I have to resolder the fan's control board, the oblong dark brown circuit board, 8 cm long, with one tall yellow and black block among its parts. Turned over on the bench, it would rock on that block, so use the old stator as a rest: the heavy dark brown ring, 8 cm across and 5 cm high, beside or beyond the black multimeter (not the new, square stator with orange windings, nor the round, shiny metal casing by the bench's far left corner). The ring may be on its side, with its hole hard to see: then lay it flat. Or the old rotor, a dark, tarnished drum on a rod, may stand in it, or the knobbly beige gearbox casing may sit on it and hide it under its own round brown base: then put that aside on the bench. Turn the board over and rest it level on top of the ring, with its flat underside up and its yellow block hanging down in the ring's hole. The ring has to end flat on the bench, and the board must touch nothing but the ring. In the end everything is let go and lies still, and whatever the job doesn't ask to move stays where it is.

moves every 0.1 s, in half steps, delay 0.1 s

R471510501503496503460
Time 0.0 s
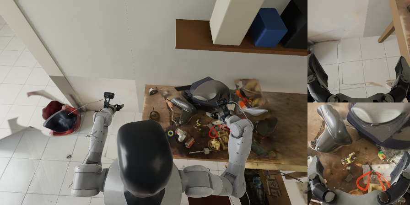C558 R607747392470556577593500536127e613750275 L436771416513556581599498485126e415764293

R442520504506492504460
R428528505504490505460
R427526503504490505460e487516487
R427526503506490506466e485518488
R429528503506492506479
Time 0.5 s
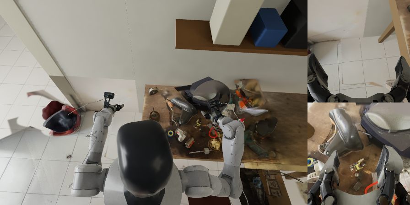C558 R592752394462551577590501543058e609754273 L436771416513556581599498485126e415764293

R427528503504492507493
R425526504504490507500
R427526503506490504500
R427526503506490504500
R425524502506490506500
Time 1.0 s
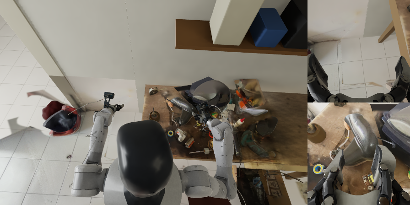C558 R574758395454545577587503550051e604759272 L436771416513556581599498485126e415764293

R427524503504490507500
R427524503504490507500
R425524504506490506500
R425524504506488506500
R425524504506488506500
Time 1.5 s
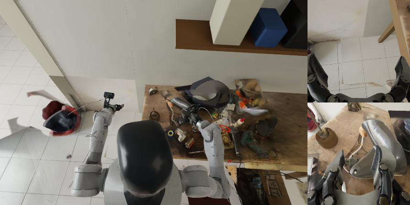C558 R556764396446538575582505557051e598765273 L436771416513556581599498485126e415764293

R428526505506490506500
R429526503504492507500
R429526503504492507500
R428526505504490507500
R428526505504490507500
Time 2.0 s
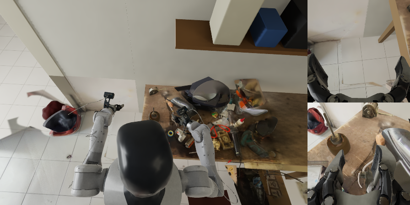C558 R539770397438531572577506563051e591769274 L436771416513556581599498485126e415764293

R430526504506490504500
R427526503506490504500
R434524503504492507500
R456516502502494506500
R465514501501494504500
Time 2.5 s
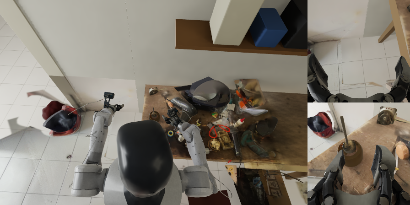C558 R523775398432525569572506569051e584773277 L436771416513556581599498485126e415764293

R467512503
R466512501503496501500
R473510503503496503500
R478508503
R482508502
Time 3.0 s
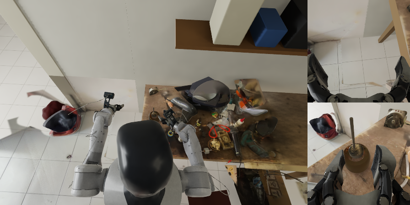C558 R517778398429522567570506571051e581774278 L436771416513556581599498485126e415764293

R485506501501498502500
R488506502
R488506502
R485504501503498501500
R490504501
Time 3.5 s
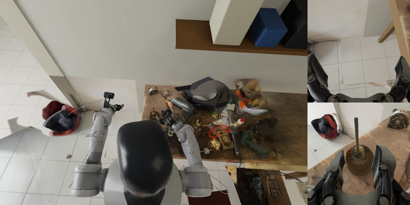C558 R513778399428521567569506572051e580774279 L436771416513556581599498485126e415764293

R496504499
hold
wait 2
R484506514
R472508524498500501500
R474508523
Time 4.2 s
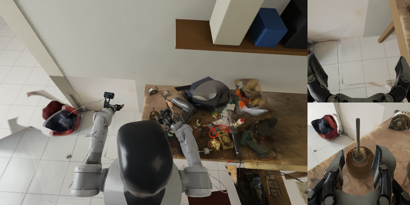C558 R510780401428521566568506573051e578775281 L436771416513556581599498485126e415764293

R482506521
R483508518
R484504516
R487504513
R491504509
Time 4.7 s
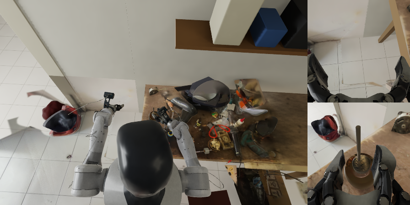C558 R506781405428521566568507573051e574775286 L436771416513556581599498485126e415764293

R491504509
R491504509
R489504512
R494502508
R497500505
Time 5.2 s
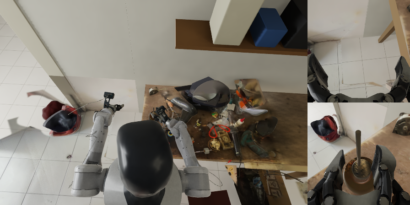C558 R503782407428521566568507573051e573775288 L436771416513556581599498485126e415764293

R501500502
hold
hold
R500502500498500501460
R500502500498500501460
R500500500498500501461
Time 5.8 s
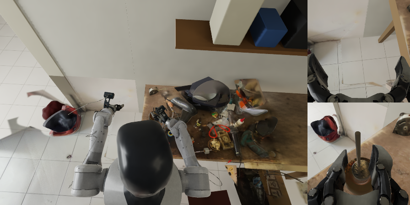C558 R503782407428521566568507573021e572775288 L436771416513556581599498485126e415764293

R500500500500500500480
R500500500501500502495
R500500500501500502494
R500500500500500500494
R500468500
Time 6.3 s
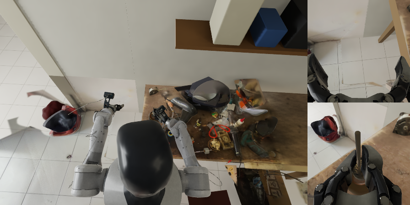C558 R504782407428521566569507572007e573775289 L436771416513556581599498485126e415764293

R500438500
R518408492492504496494
R537400485482508491494
R548402480477510487494
R552412478476512485494
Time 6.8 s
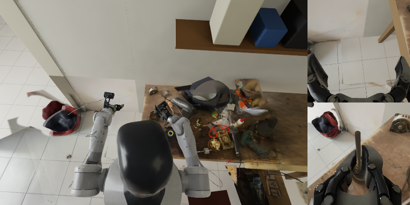C558 R509767403433537564572514568007e575773293 L436771416513556581599498485126e415764293

R558424477475512483494
R561432473473512484494
R563446475476512485494
R563460475479510488494e571450537
R549474482484508491494e577452523
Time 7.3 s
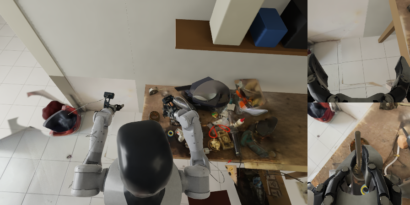C558 R524755395445561557580521556007e583766303 L436771416513556581599498485126e415764293

R557488481485508486494
R558492470481508487494
R559494476482508489494e594424498
R562496477483508487494e593412494
R567498473478510486494
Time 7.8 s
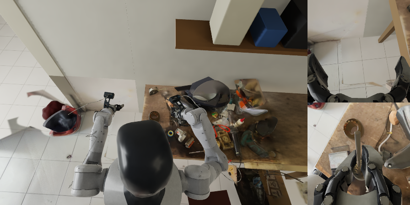C558 R537754388454575548585522547007e603750304 L436771416513556581599498485126e415764293

R566498476480510485494
R564496477481510487494e558416485
R568498471478510486494
R566498478483510487494
R564498477481510487494
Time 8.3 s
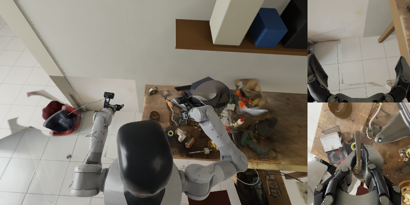C558 R553754380466587536591520536007e617730301 L436771416513556581599498485126e415764293

R566498471477510487494e534408476
R566496478481510487494
R568502477483510487494
R566512471478510486494
R562512477481510487494
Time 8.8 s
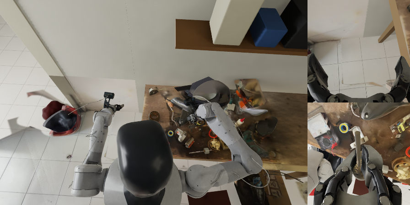C558 R568756372478596519595517526007e623713296 L436771416513556581599498485126e415764293

R556526479481510487494
R554542480481510487494
R548550480480508490494
R539556483482508491494
R532564487484508491494
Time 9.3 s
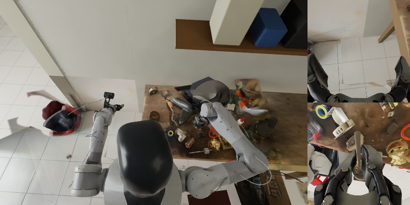C558 R580767366488599504598512517007e624705295 L436771416513556581599498485126e415764293

R527570487485506492494
R518546490490504495494
R518546492490504495494e494490515
R523558492487506494494e492490522
R531570485484506491494
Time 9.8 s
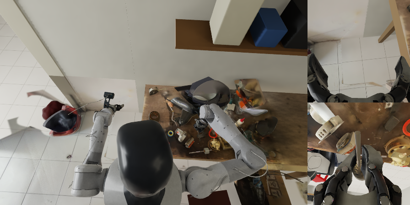C558 R585781364493600493599508512007e623705299 L436771416513556581599498485126e415764293

R518544492490504495494
R516546491490504495494
R520558491487506494494
R525568485485506492494
R518546490490504495494
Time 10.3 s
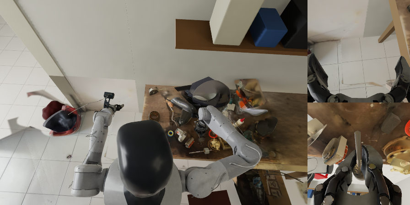C558 R590795361498598483600503507007e620705304 L436771416513556581599498485126e415764293

R511536494495502497494e490492520
R506536498e490490520
R509534497497500497494
R508528497
R506522498497502499494
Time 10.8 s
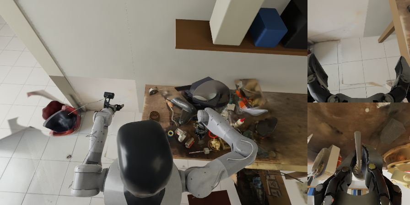C558 R591803360499598480600502506007e618705308 L436771416513556581599498485126e415764293

R504516499
R503514501
R503514501
R502514499e493492511
R500516500e494492513
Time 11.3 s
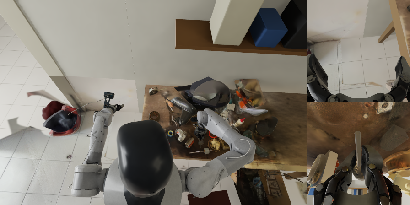C558 R591807360499598479600502505007e617706310 L436771416513556581599498485126e415764293

R504512501
R503506501
hold
hold
hold
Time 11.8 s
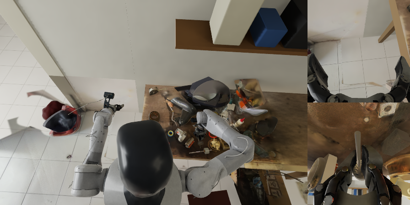C558 R592808360499598479600502505007e617705311 L436771416513556581599498485126e415764293

R503500501500500500536
R503500501500500500536
R501500502500500500529
R500500500500500500510
hold
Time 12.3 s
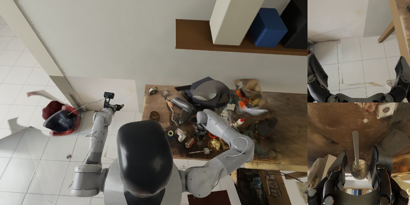C558 R592808360499598479600502505042e617704310 L436771416513556581599498485126e415764293

hold
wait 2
R501454502502502499500
R499410504504504499500
R499426528518512496500
R499464540527522493500
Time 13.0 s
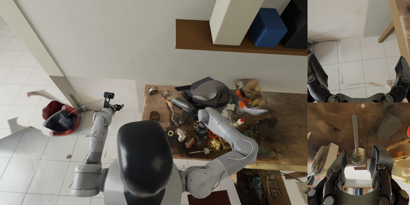C558 R592797362500599484600500501042e619703307 L436771416513556581599498485126e415764293

R500490538527526493500
R498496539527524493500
R500498538527524491500
R499498534525524494500
R497498535525524494500
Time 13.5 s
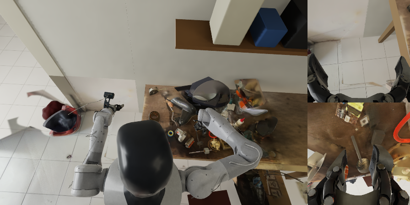C558 R593796372506600507597495477042e621704302 L436771416513556581599498485126e415764293

R499500534527526493500
R497500535527524493500
R498502532525524494500
R497500530523522492500
R498502526519520494500
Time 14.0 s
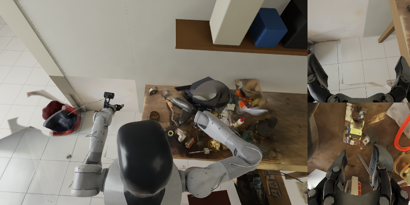C558 R592796382515595528589499454042e621705302 L436771416513556581599498485126e415764293

R511496521516516491500
R510496511508508493500
R503498508505506496500
R500498513509508497500
R503498514511508496500
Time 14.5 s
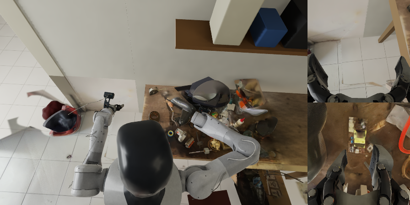C558 R594795386522591535584500446042e618698307 L436771416513556581599498485126e415764293

R502500512509508497500
R499502511507508496500e491492516
R499500509505506496500e489486516
R501500504
hold
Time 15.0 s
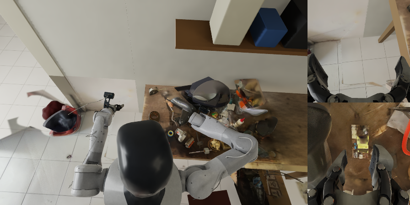C558 R594795389527588539580502441042e617697310 L436771416513556581599498485126e415764293

hold
hold
hold
R505520509500500500520
R511536513500500500520
R513536508500500500513
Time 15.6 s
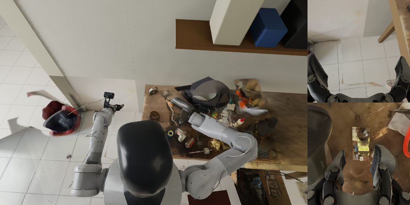C558 R594797390527588540580502441054e616697311 L436771416513556581599498485126e415764293

R511530507e481488525
R509526508e478482528
R513520506
R510518505
R505518503
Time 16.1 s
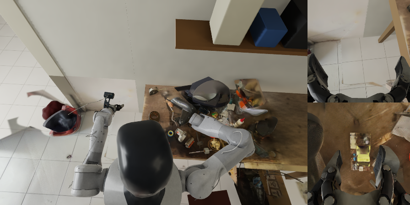C558 R597804392527588540581503441061e612696316 L436771416513556581599498485126e415764293

R504510501e483486518
R503510501e481482519
R506508504
R505512503
R503514501
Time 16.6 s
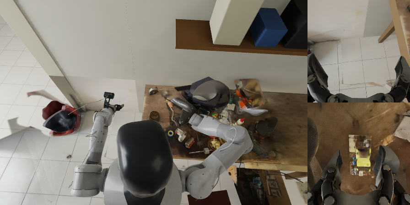C558 R597807393527588540581503441061e609694319 L436771416513556581599498485126e415764293

R502508499e489496512
Re491492509
hold
hold
hold
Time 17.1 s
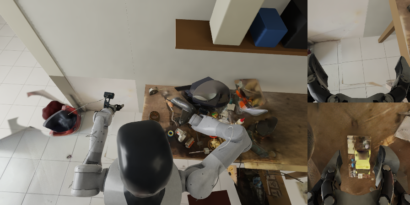C558 R597808393527588540580502441061e608694321 L436771416513556581599498485126e415764293

hold
R500500500500502500460 L500500500500500500482
R500500500500502500460 L500500500500500500482
R500500500499500498460 L500500500500500500487
R500500500499500498460
R500500500500500500460
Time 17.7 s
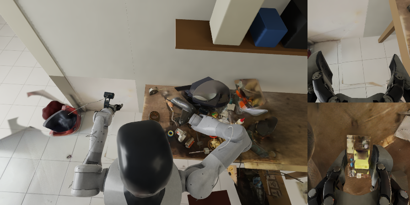C558 R597808393527588540580502440041e608693320 L436771416513556581599498485108e415764293

R500502500500500500460
hold
R495472491
R491444484
R488448489
R485448488
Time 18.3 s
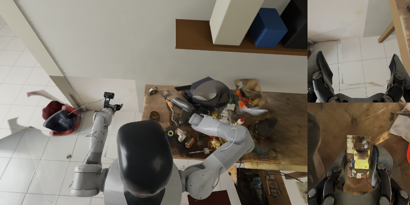C558 R596800391528587540580502440041e610689317 L436771416513556581599498485108e415764293

R482442479e499450477
R478430478501500504490e496438474
R487446487
R486446490502498506490
R481438487499498511490e497450465
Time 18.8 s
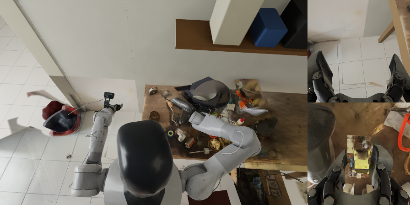C558 R592788386525588539580504440041e610679311 L436771416513556581599498485108e415764293

R478426492503500514490e493442460
R489444497503500508490
R487446498502500512490 L513492494499506498500
R480438496501498521490 L523486486499510496500
R480424503504498524490e496456449 L524480484501512496500
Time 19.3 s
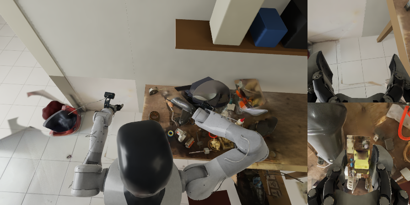C558 R587773385513591539579514441041e610670302 L438770415517557581598496481108e415764293

R486444503503500516490e485458469 L515486489499508496500
R490444501503500514490 L515488487499508496500
R483438499503500520490 L522484484499510496500
R483424506506500523490 L526480483501512496500
R489444506504500518490e496482470 L517488488499508498500
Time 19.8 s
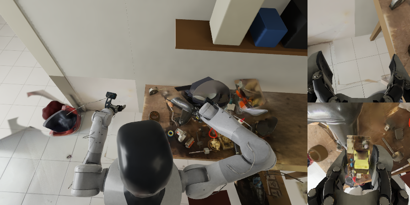C558 R582758384496591541576530442041e610665292 L445766411527556578596492472108e414764293

R485446505502500518490e496484474 L516488486499508496500
R478438499501500523490 L526482483498512494500
R476432504504502526490 L526478483501512496500
R465440503504500532490 L532474481501516496500
R456448502504500537490 L540470476499518492500
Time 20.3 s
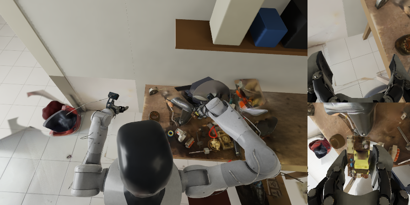C558 R575744384476588542567546442041e612665286 L451762407538556574592488462108e414764293

R448466501505500540490 L540468476499520492500
R443482500505498540490 L542466473499520492500e478490510
R440494497501498542490 L542466475499518492500e472488511
R437498496501498542490 L542468473500520494500
R437500496501498540490 L546470472500520494500
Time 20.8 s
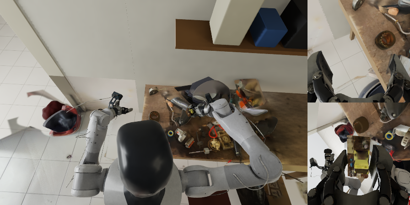C558 R560738385446572544546569444041e618675283 L463754400555553565582480447108e410762295

R437502496503498539490 L544468475500520494500
R437500496503498541490 L546468474499520492500e475484519
R437502494501498542490 L546466474499520492500e466480520
R437500496501498540490 L542472473501520496500
R437500496501498540490 L544470473500520494500
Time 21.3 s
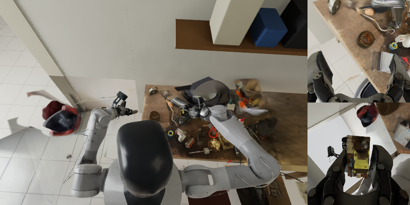C558 R545737384424547545519582446041e623687285 L474747393569549553570474434108e407759299

R439502493501498540490e510552518 L546470472499520492500e480482522
R438504491501498542490e506542523 L546466474499520492500e475476525
R439502493501498542490 L542472473498520494500
R441506492501498540490 L544470475498520494500
R447510492500496538490 L546470474499520492500e490480527
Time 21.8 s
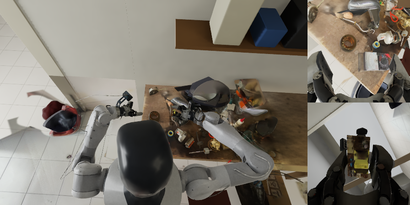C558 R530735384412515546488585449041e623695292 L485739386581545539555468423108e405756304

R451512491498496539490 L548468473499522492500e484476527
R458512495498498539490 L542474473500520494500
R460514494500498538490 L544472473500520494500
R465514495499498536490 L545476477498518494500e501482527
R469514496499496530490e480542547 L542480482498516494500e494478527
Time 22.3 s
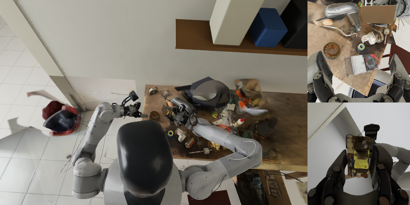C558 R520735383412483544460577450041e619699305 L497732379590538523538463415108e405752310

R476510497499498523490e483540537 L534488487499512496500
R487506500501500515490 L519494494501506497500
R489504497499498511490 L518498498
R490502501500500513490 L520504502e495490510
R487502500502500512490 L522504501e494488513
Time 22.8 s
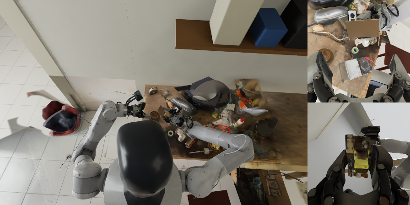C558 R516736383415470543449570450041e616705313 L503730377592536519532463413108e405750313

R489504497501500510490 L515508501499502503500
R491502499501500508490 L513506502
R491502499501498508490 L513504502
R492500501501498508490 L515502501
R494502500501500508490 L515502501
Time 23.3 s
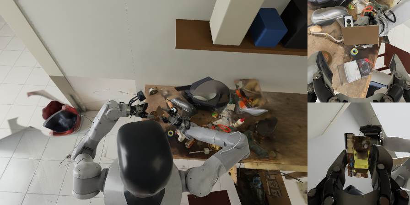C558 R514736383417463542444566450041e613709316 L506732378591537518532462413108e405749315

R496500499 L508500499
hold
hold
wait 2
L518506504499500498500
L532512506497498499500
